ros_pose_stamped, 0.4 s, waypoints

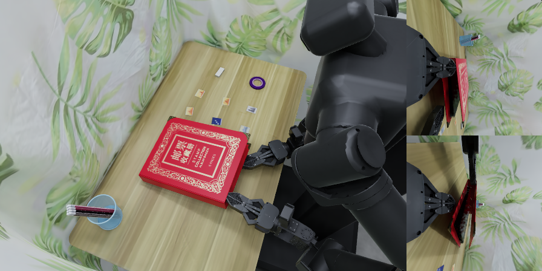R 170 67 47, 73 68 -4, 68 -73 -1, 0. L 176 223 104, 98 -17 -6, -17 -99 0, 0. Camera 140 525 982, 19 -47 -86, -93 -37 0
right_pose: {position: {x: 0.1698, y: 0.0666, z: 0.0470}, orientation: {x: -0.671, y: -0.263, z: -0.644, w: 0.257}}
right_gripper: {position: 0.0000}
left_pose: {position: {x: 0.1756, y: 0.2228, z: 0.1040}, orientation: {x: 0.726, y: -0.062, z: 0.682, w: 0.057}}
left_gripper: {position: 0.0000}

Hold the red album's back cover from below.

right_pose: {position: {x: 0.1748, y: 0.0692, z: 0.0510}, orientation: {x: -0.671, y: -0.263, z: -0.644, w: 0.257}}
left_pose: {position: {x: 0.1565, y: 0.2260, z: 0.0923}, orientation: {x: 0.716, y: -0.086, z: 0.691, w: 0.054}}
left_gripper: {position: 0.0001}
